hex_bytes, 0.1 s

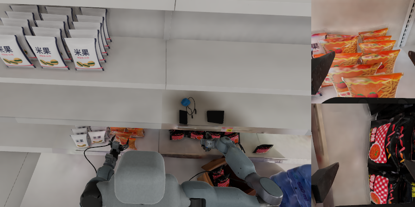R 405 1316 509, -17 89 43, 5 -43 90, 97. L -216 1217 504, 21 27 94, 98 -1 -22, 101. Camera 1602, 2 84 55, 100 -2 0

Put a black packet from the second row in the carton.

81581D8567E980D82D08C800800800800800800000
